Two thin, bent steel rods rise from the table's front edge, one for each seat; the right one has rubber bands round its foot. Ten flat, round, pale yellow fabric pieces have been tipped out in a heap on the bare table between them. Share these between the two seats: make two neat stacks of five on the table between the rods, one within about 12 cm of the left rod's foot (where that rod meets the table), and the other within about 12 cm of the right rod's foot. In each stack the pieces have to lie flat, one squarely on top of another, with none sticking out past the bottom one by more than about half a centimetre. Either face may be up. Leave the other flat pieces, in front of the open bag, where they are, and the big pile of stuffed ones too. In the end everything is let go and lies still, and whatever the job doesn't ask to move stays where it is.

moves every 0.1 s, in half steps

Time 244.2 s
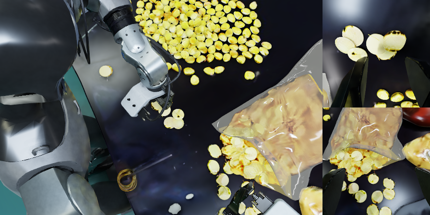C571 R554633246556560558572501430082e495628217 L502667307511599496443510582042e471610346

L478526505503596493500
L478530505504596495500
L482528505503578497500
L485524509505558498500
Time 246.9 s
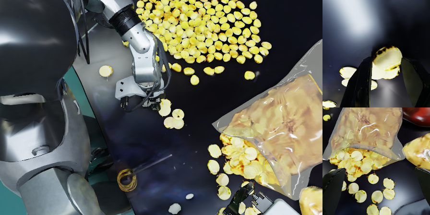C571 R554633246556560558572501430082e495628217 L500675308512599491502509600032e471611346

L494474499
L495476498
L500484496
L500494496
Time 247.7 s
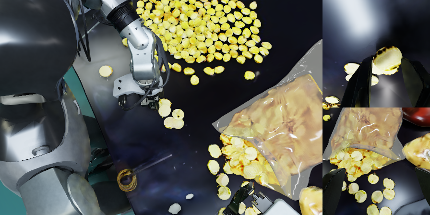C571 R554633246556560558572501430082e495628217 L499672308512599490502510600032e469609348

hold
L470484522503486503500
L439470543503474508500
L401470563503460512500
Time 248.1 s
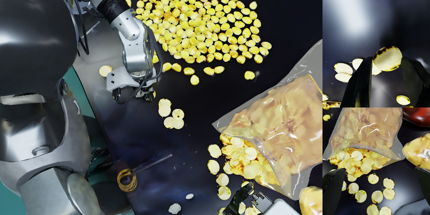C571 R554633246556560558572501430082e495628217 L493669314510599494490507599032e462606351

L377480568502454514500
L364494573502452514500
L362504572502452514500
L392518554501464512500
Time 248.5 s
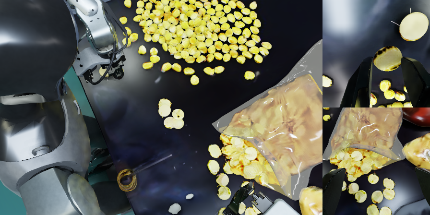C571 R554633246556560558572501430082e495628217 L471667330504600500458502591032e439599356

L419526538500474511500
L456528515499490508500
L474524508500496504500
L488518501
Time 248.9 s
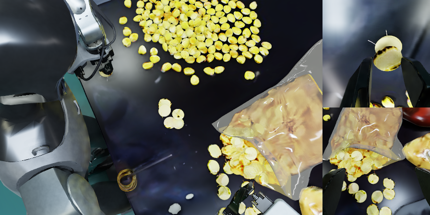C571 R554633246556560558572501430082e495628217 L464670333502600499451501587032e433597354

L488514501
L489510500
L487508499
L489508500
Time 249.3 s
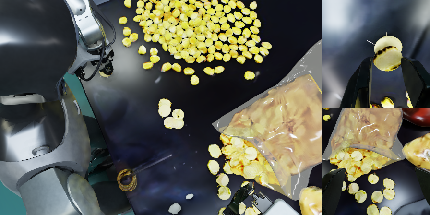C571 R554633246556560558572501430082e495628217 L464671333502600500451501587032e433597354

L489508500
L491506500
L494502499
hold
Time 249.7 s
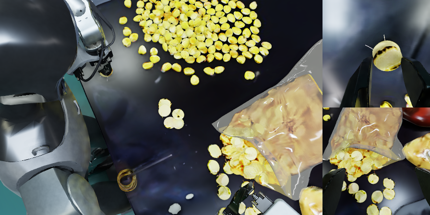C571 R554633246556560558572501430082e495628217 L463672333501600499451501587032e433597355

hold
hold
R478516525488484501460 L500500500499500502514
R456530553477470503460 L500500500500500500511
R430546582463452503474 L500488500500500500506
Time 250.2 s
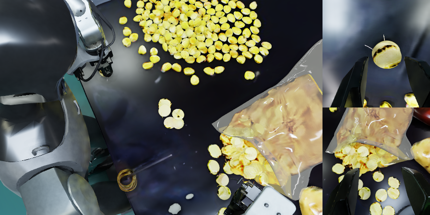C571 R549636251549565558579496439045e495627217 L463672333501600500451501587042e432597354

R416554598457442503493 L500474500
R410560602454438505500 L506442501
R409560604452438505500e546466521 L513420501
R409564599452438505500e560462542 L512420497
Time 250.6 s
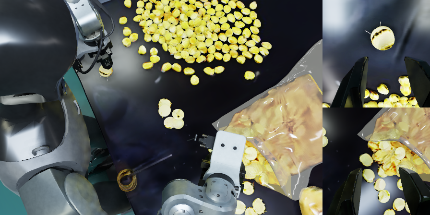C571 R535644270528580553595484475042e501624220 L465662335502600501450500587042e429594353

R399572597450438508500 L507432494
R401576594449440510500 L504460495
R402578590448440509500 L503480497
R408582583446442508500 L501494498
